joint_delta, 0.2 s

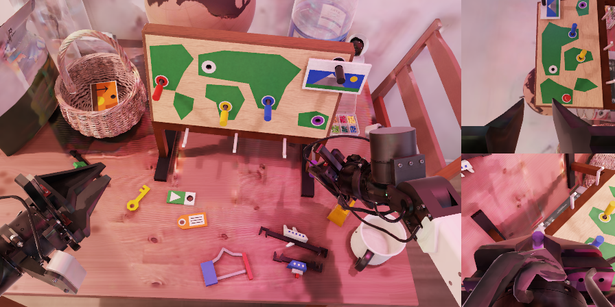R joints 11 76 68 -40 -19 50, 341 -174 223, 53 45 -71, 32 67 67, 13. L joints -17 38 49 -13 21 88, 250 166 376, 79 -61 -6, -8 -2 -100, 29. Camera 0 4 849, 52 -3 -85, -1 -100 3

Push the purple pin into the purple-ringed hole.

R457528539491434462487 L500500500500500500501
